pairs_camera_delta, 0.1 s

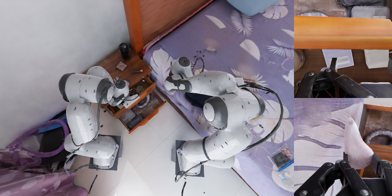R 182 -142 1180, -9 19 98, -69 70 -20, 45. L -177 25 1285, -1 34 94, -75 62 -23, 89. Camera 1163, 1 -31 -95

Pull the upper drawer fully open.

R: position x=+23 y=-39 z=-2 rotation rx=+0.5 ry=-0.5 rz=+0.5 grip=-40 | L: position x=+11 y=+7 z=-1 rotation rx=+0.8 ry=+0.3 rz=-0.1
